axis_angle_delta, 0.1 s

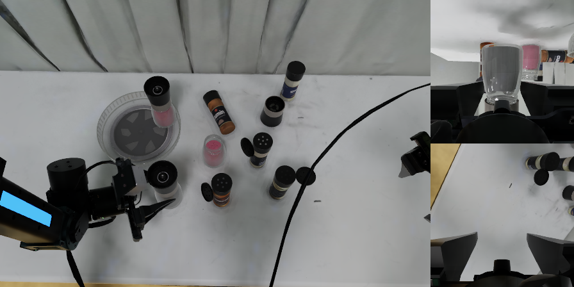R 301 -290 248, 25 6 -97, 82 52 24, 68. L 353 110 81, 34 -90 -29, 93 35 -1, 51. Camera 149 1 719, 44 2 -90, 3 -100 -1

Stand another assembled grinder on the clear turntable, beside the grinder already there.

right position: 0.0 0.0 0.0; gripper: 6.9
left position: -0.2 -0.2 1.5; rotation: -0.68 -0.25 -0.69 1.5; gripper: 3.3
